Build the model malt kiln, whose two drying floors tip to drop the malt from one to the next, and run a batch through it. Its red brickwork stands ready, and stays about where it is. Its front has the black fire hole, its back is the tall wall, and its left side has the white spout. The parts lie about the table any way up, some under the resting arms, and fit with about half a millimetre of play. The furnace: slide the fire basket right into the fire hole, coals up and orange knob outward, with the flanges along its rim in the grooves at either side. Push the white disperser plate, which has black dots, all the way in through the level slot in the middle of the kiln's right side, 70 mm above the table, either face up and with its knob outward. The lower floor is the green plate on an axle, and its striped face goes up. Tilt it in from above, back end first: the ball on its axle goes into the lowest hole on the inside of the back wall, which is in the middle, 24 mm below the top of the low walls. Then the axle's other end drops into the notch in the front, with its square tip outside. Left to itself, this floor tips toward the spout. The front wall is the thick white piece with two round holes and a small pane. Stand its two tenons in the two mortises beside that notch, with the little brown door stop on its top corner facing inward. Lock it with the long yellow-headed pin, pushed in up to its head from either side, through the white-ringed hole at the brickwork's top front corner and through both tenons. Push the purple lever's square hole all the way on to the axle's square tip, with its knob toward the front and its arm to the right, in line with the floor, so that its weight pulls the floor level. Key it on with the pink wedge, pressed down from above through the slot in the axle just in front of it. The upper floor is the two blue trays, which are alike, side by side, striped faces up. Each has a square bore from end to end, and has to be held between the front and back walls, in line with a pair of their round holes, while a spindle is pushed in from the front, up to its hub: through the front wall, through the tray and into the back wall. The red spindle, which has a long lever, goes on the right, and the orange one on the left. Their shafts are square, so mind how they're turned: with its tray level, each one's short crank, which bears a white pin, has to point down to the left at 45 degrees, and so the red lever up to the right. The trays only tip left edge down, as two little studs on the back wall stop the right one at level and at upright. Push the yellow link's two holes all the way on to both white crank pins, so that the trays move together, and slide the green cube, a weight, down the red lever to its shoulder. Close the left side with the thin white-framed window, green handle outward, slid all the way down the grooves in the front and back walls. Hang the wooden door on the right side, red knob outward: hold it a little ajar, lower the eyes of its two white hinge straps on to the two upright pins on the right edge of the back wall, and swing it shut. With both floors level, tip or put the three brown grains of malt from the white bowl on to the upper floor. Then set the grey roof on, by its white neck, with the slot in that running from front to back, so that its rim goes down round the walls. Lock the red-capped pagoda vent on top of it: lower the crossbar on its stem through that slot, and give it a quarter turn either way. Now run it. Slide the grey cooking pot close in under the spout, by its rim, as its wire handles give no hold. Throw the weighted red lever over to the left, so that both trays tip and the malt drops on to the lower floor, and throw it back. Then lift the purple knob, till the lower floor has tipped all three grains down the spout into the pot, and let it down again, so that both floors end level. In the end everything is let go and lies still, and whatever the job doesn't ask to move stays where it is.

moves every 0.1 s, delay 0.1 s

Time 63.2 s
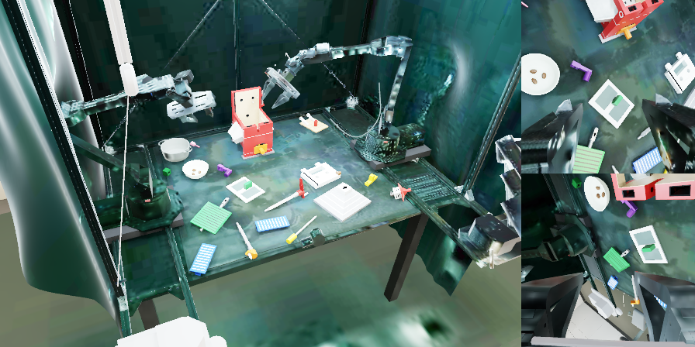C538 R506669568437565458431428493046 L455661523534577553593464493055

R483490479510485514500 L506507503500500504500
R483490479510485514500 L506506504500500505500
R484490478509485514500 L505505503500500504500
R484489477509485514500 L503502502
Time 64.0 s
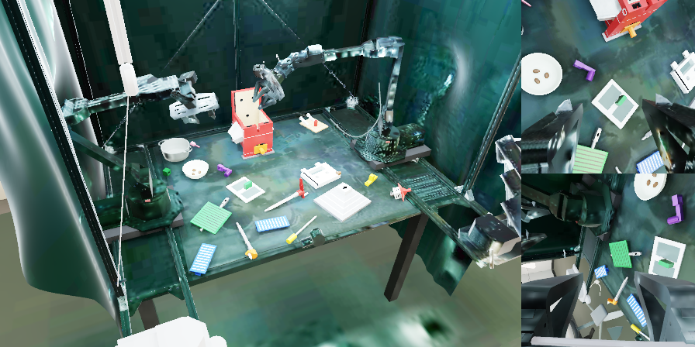C538 R496663553434555449467417454046 L457663524530579553594468494055

R487488476510487515500
R487489475510487516500
R488488475510487516500
R488488475509487516500
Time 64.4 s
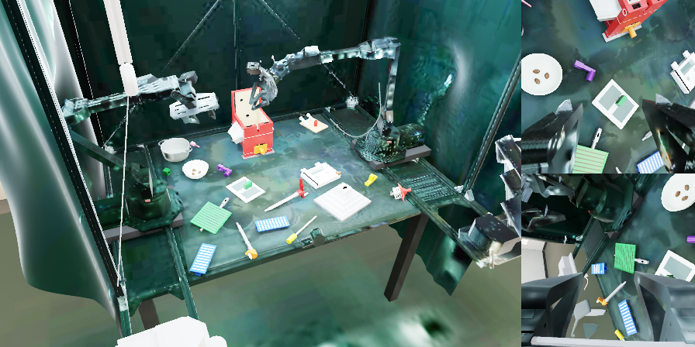C538 R492660545433549445491421440046 L457663524530579553594468494055

R489487474509488516500
R489488474509488517500
R490488474510488517500
R491489473510488517500
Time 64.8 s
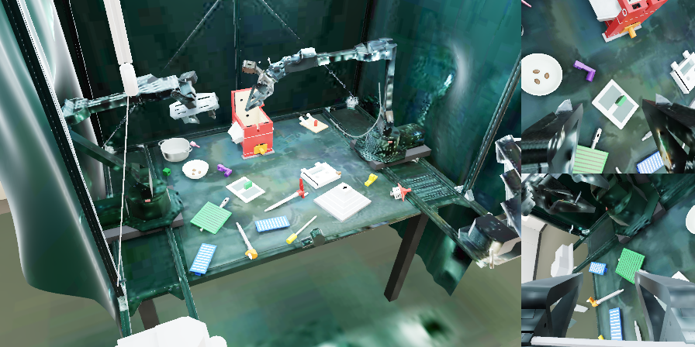C538 R488657536433544440516430431046 L457663524530579553594468494055

R491488473509489517500
R492487472509489517500
R493488472509490517500
R493487472509490518500
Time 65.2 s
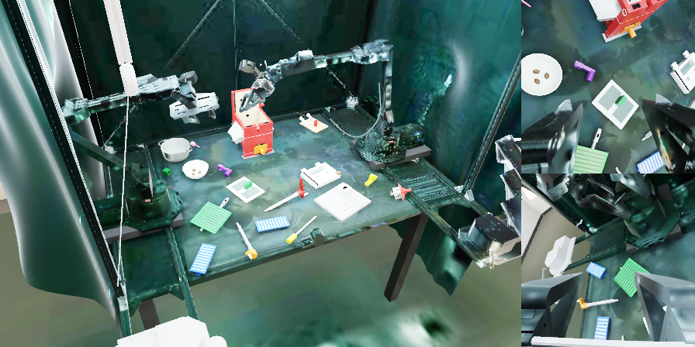C538 R486655527433538436539445426046 L457663524531579553594468494055

R494488472509490518500
R495488471509490518500
R494492472510490517500
R493497472510490516500
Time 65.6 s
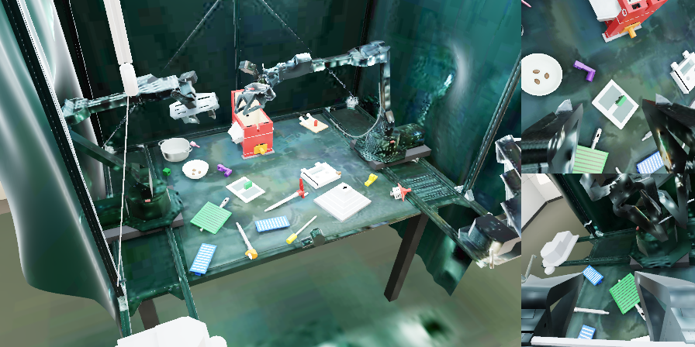C538 R484652518434532432558465427046 L457663524531579553594468494055

R491512478511491511500
R490524483511493507500
R490529488511494505500
R491531492511494503500
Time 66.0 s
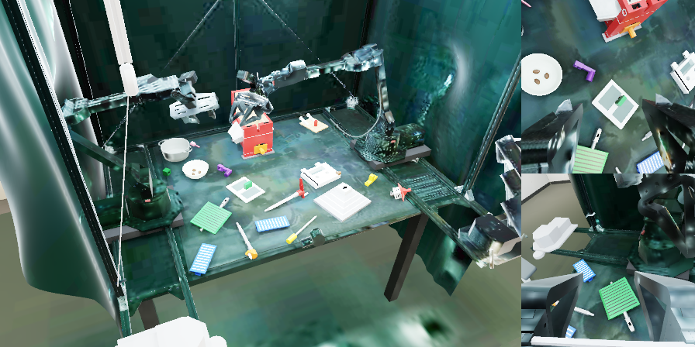C538 R480661512438536431568482429046 L457663524531579553594468494055

R493533494511494502500
R493535495511495501500
R496522495507496501500
R496522496507496501500
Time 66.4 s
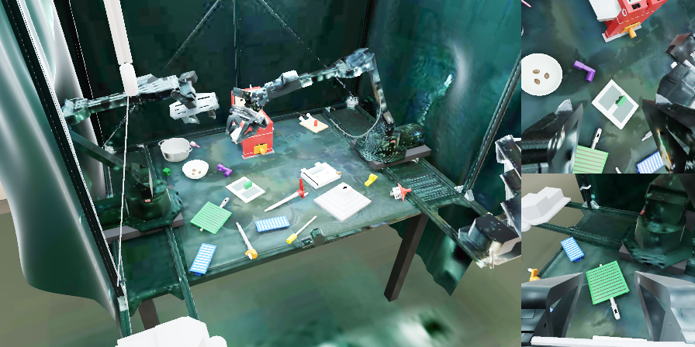C538 R478674511442545432572490431046 L457663524531579553594468494055

R496527495508495501500
R496534496509494500500
R498522496506495500500
R499522496507495501500
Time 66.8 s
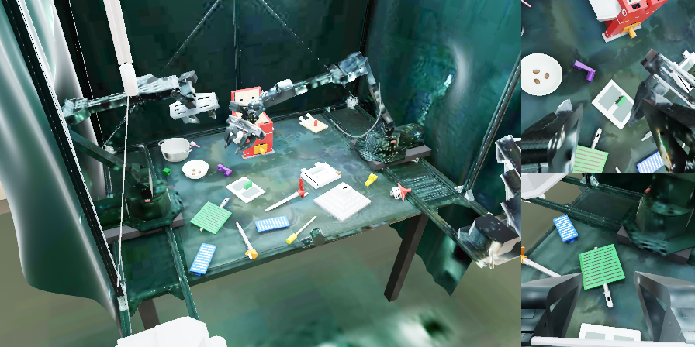C538 R476686511446552434575496435046 L457663524531579553594468494055

R498527497508494501500
R498533497509493501500
R499522496506495501500
R500521496506495501500
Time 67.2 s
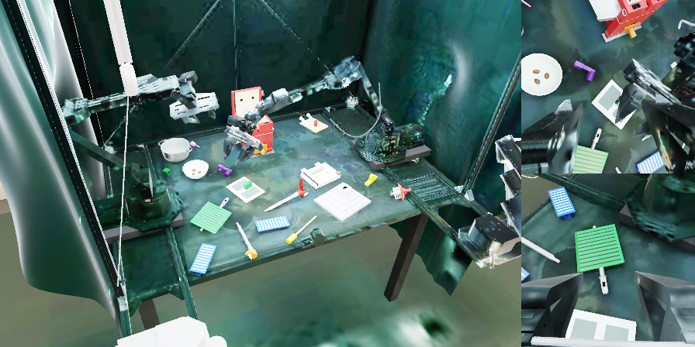C538 R476698511450559436579501439046 L457663524531579553594468494055

R500526497508494501500
R500533498509493500500
R500522497506494500500
R500521496506494501500
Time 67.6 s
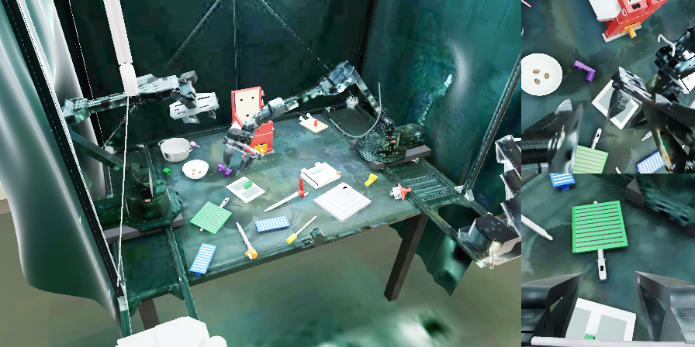C538 R476710511455566439583506445046 L457663524531579553594468494055

R500522496506494501500
R500522496506495501500
R500518496505495501500
R500510496503496501500
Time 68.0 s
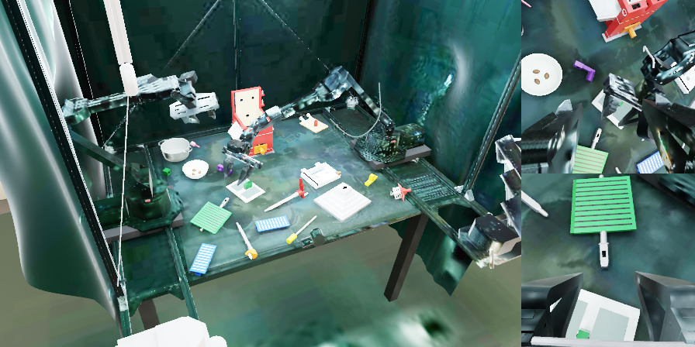C538 R476720511459570442586509450046 L457663524531579553594468494055

R497505493
R496503492
R496502490
R496500491
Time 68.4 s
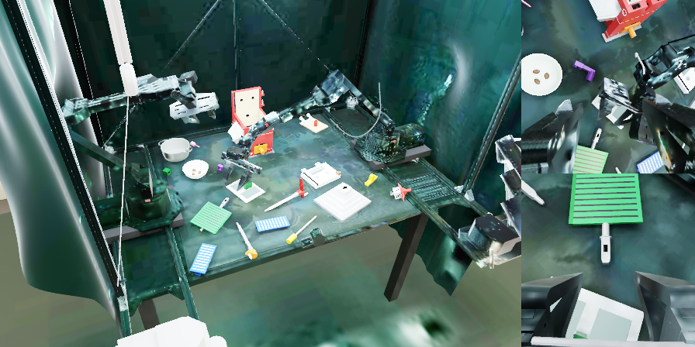C538 R476724510461572442587509452046 L457663524531579553594468494055

R496499491
R495498492
R496499492
R497497492
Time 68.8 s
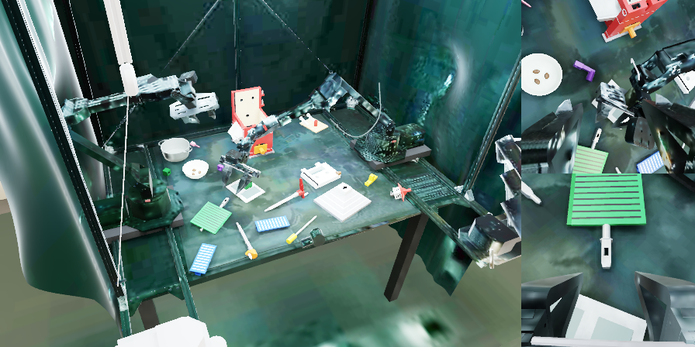C538 R475726508461572442588510453046 L457663524531579553594468494055

R497495494
R498493495
R498492496
R499491496
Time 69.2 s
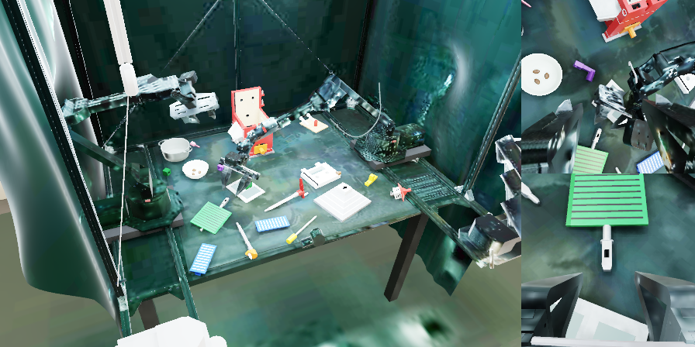C538 R474727507461572442588510453046 L457663524531579553594468494055

R499491496
R498491497
R499492497
R499493497
R499493498
R499494500
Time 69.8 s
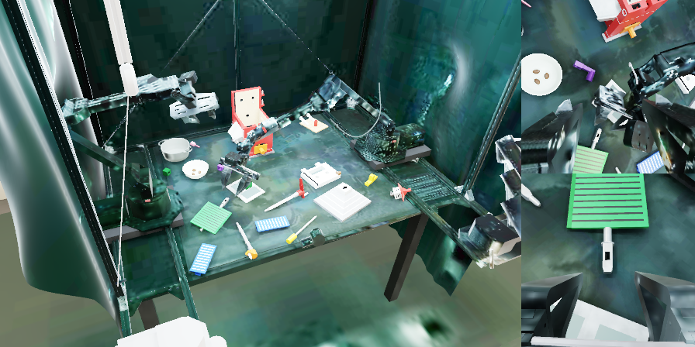C538 R474727507461571442588510453046 L457663524531579553594468494055

R499494500
R499494500
R499496500
R499497500
hold
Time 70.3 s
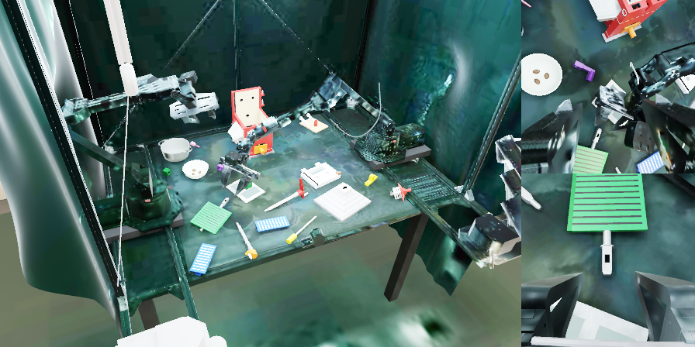C538 R474726507460571442587510453046 L457663524531579553594468494055

hold
R499501498501500500485
R498504497501499500485
R498506496501499500491
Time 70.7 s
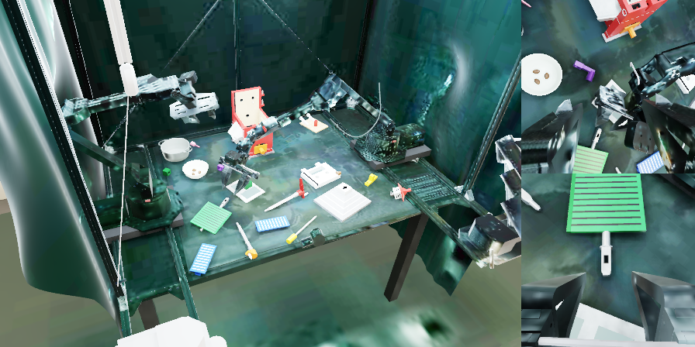C538 R473725506459570442587511453033 L457663524531579553594468494055

R499510496
R500517496
R500520497
R500521497501500497500
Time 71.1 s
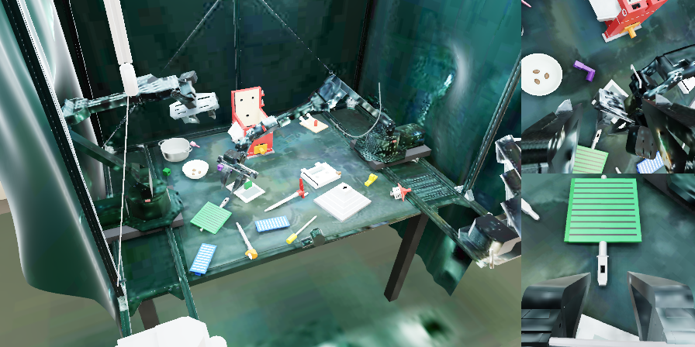C538 R472724505459570441587513453032 L457663524531579553594468494055

R500521496501500497500
R501521497501499497500
R501521497501499497500
R500521497
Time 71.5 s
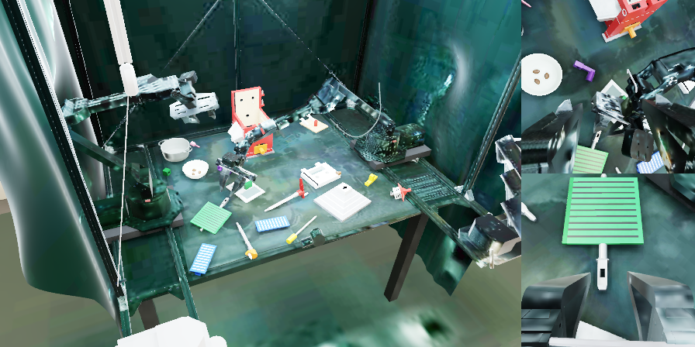C538 R471726503459570441588512453032 L457663524531579553594468494055

R499522496
R500521495
R500521496
R501521495
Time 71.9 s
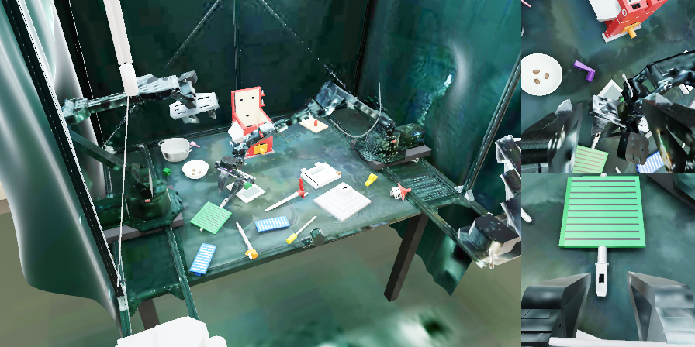C538 R470728501459570441588512453032 L457663524531579553594468494055

R502520497
R503518499
R503516500
R503515501
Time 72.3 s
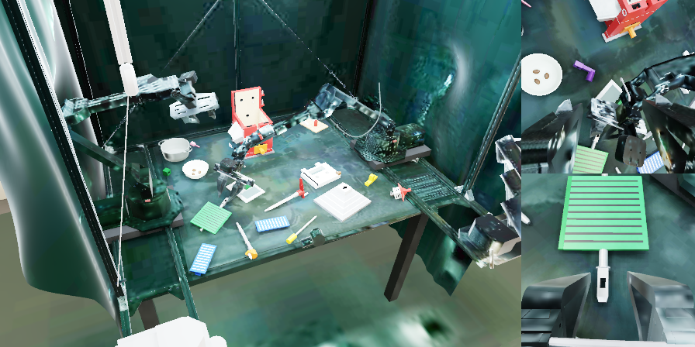C538 R469729500460570441588512454032 L457663524531579553594468494055

R503516501
R503516501
R502511501
R502506501
R501503500
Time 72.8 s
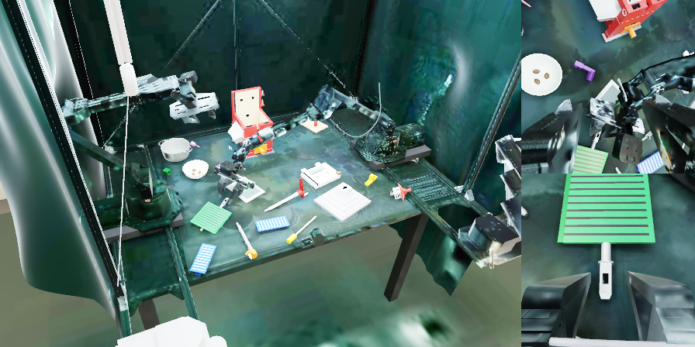C538 R470732501461571442588511454032 L457663524531579553594468494055

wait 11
R500500500
hold
hold
hold
hold
R500499501
hold
hold
hold
hold
R500499501500500500469
R500499501500500500469
R499499502500501500483
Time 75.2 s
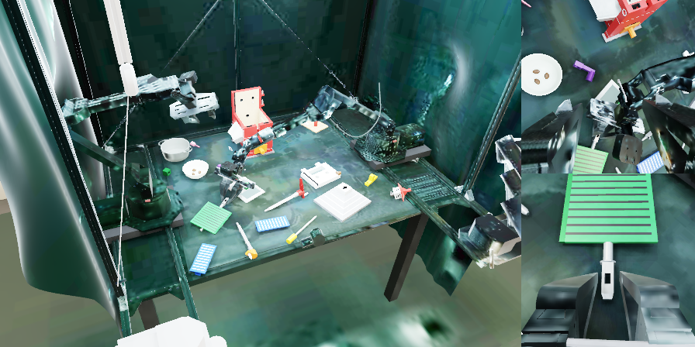C538 R470732500461571442588510454011 L457663524531579553594468494055

R499499502500501500490
R499498501500500500490
R499498501500500501490
R499499502
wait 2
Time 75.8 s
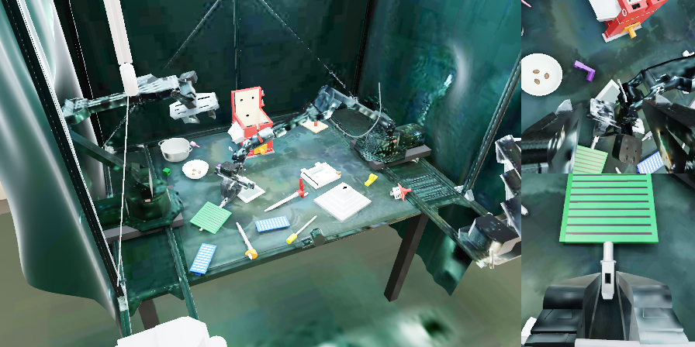C538 R470732501461571442588511454011 L457663524531579553594468494055

hold
R500490500 L501499503502503501500
R501480499 L501498507504505501500
R503467506500501498490 L502497511505506502500
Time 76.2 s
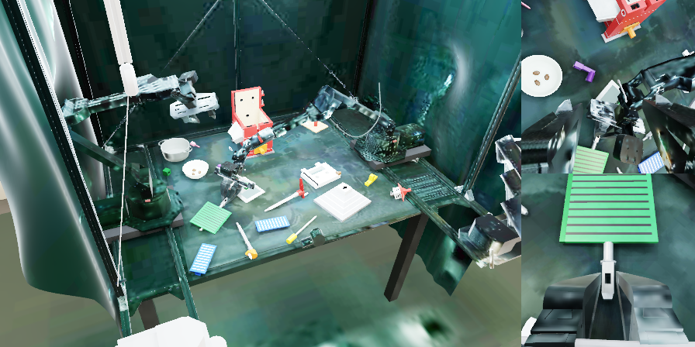C538 R471732501462572442588510454011 L457662525532578554594469490055

R505455512500502497490 L502497512505506503500
R504451514500503497490 L502498511505506503500
R505453520500505496490 L502497511505507503500
R507456525501505495490 L503495512506507503500
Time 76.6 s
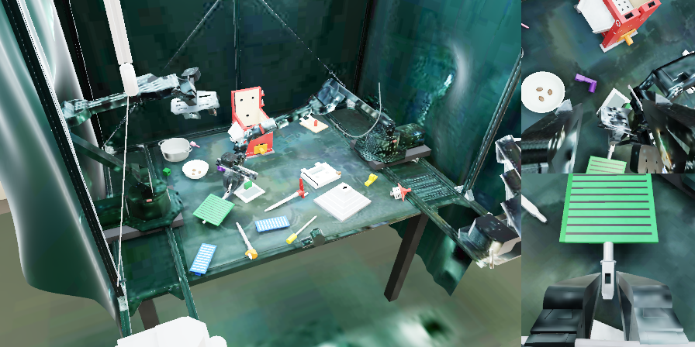C538 R474721504465575444588504452011 L457661529533576556594473480055

R509455527502505495490 L503495512506507502500
R505466519501504497490 L503496508504505501500
R507467519501505497490 L503494508504505501500
R512466522502506495490 L503493510505507502500
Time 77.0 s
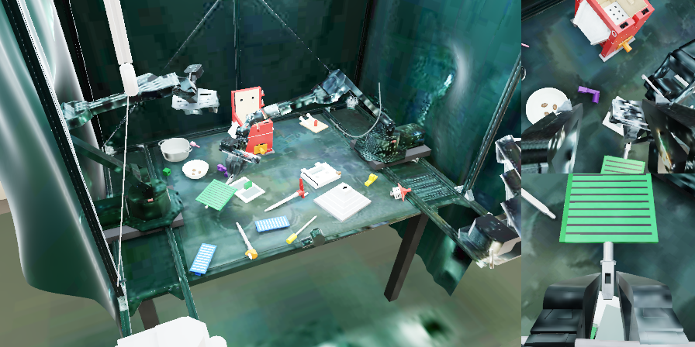C538 R477712511468579447585499448011 L458660533535573558593478472055

R514461526502506495490 L503491513506508503500
R508468520501505498490 L502493510504504501500
R509470521502505497490 L503494509505504501500
R513469524503507496490 L504493510506507501500
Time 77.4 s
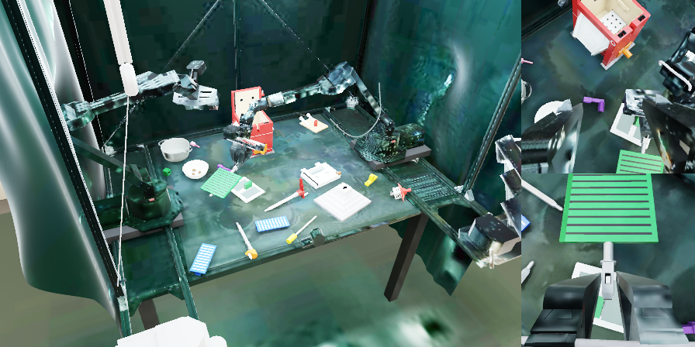C538 R482704518471582451582495443011 L458658537537571560592483464055

R517465528503508495490 L503492513507508502500
R510472521502506497490 L502493509504505501500
R512474522502506497490 L503494509504505501500
R517474524503507496490 L504495510505506501500
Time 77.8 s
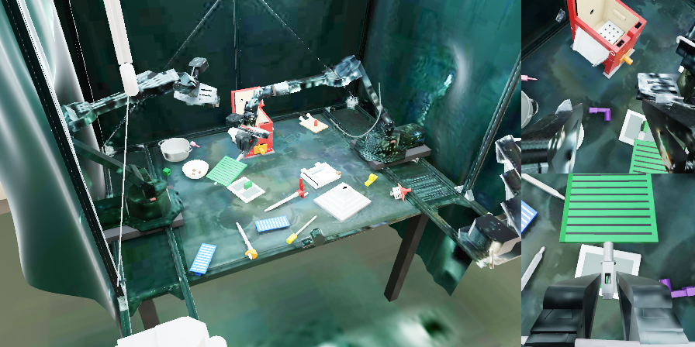C538 R487696525473586456577492437011 L459657540539569561589489455055

R520468527504508495490 L504494512506507501500
R512475521502506497490 L503496508504505501500
R514478521502507497490 L503496508504505501500
R518477524503508496490 L504497510505506501500
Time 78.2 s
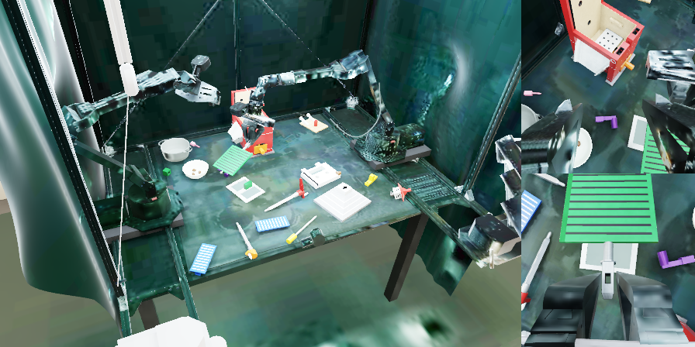C538 R493689532476589461572490431011 L460656544542567562585494448055

R522473528504510495490 L503496513507507501500
R514479521503507497490 L502497509504505501500
R516480521503507497490 L502499508504505501500
R520480523504509496490 L503500509505506502500
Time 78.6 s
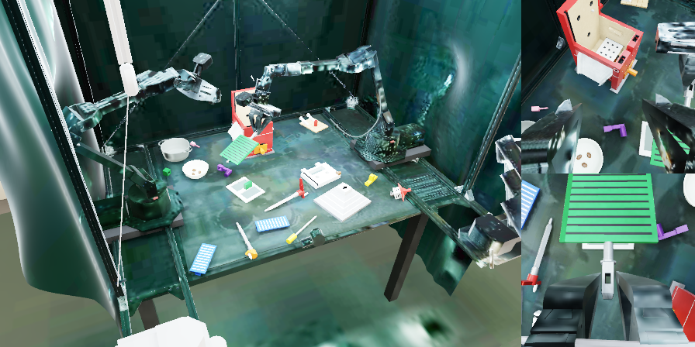C538 R500683539478592467565489425011 L460655548545564563581501442055

R524476528505511495490 L503499512506507501500
R516483521503507497490 L502501508503505500500
R518484520503508497490 L501501508503504501500
R522483523504510496490 L502502508504506502500
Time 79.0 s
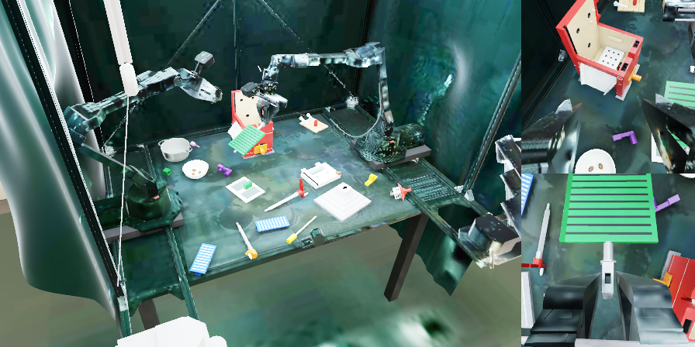C538 R507677546480594474557489418011 L461655552548561563577506436055

R526479527505511496490 L503501510505507502500
R518485520504508497490 L501501507504504500500
R519487520504509497490 L502502507503503500500
R524486522504511496490 L503501507504505501500
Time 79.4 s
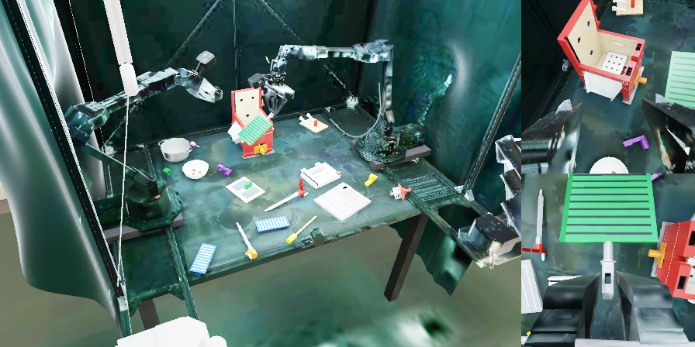C538 R515671552482596481547491412011 L461655555550559564572513431055

R528483526505512495490 L502501509504506501500
R519488520504509497490 L501501507502503500500
R520490519504509497490 L501501506502503500500
R525489521505511496490 L502500507504505500500
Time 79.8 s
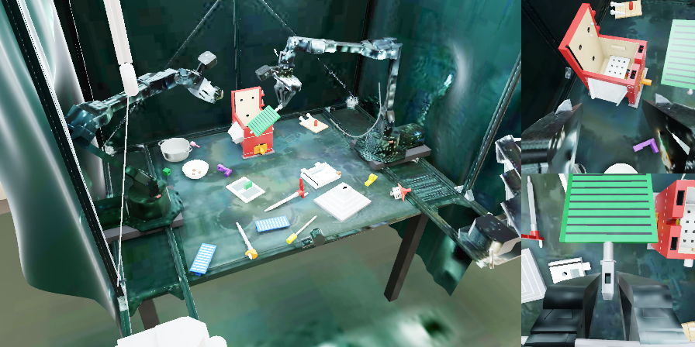C538 R523666559484598487536494407011 L462655558552558563566518427055

R529486525505513495490 L502499510505505501500
R531486527506515495490 L502498511505505501500
R532487527507516495490 L502499511505506501500
R525490521506514496490 L502496509505505499500
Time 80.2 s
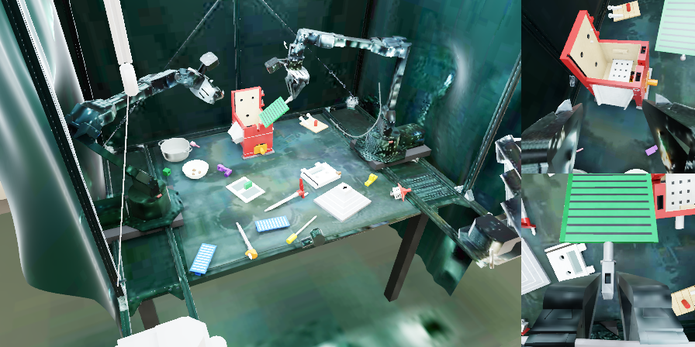C538 R534661567488599496520498402011 L462656562555556562559526423055

R515494517506515495490 L502495511505505499500
R507497517507518494490 L503495513506506500500
R493501513509520495490 L503496515507507501500
R479504509509520496490 L503495515507507500500
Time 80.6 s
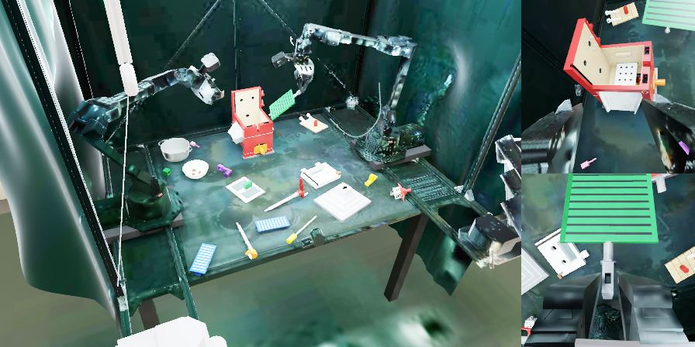C538 R538659572494600505499505400011 L463657566559554560550534421055

R471508504510519497490 L503497514506508500500
R468510500510518498490 L503498515507507500500
R467511497510518499490 L504503514506507500500
R467512497511519499490 L504504513506507499500
